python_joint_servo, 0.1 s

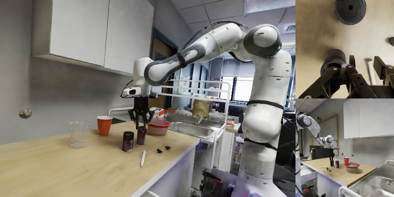R joints -13 -2 31 -124 -5 120 -84, 496 142 268, -3 -9 -100, -97 -25 5, 38. Camera 85 741 464, 54 -84 -6, -83 -54 9
arm.servo_j([-0.220, -0.030, 0.533, -2.171, -0.081, 2.101, -1.465])
arm.gripper.move(0.038)

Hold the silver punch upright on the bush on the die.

arm.servo_j([-0.136, -0.168, 0.545, -2.382, 0.096, 2.238, -1.713])
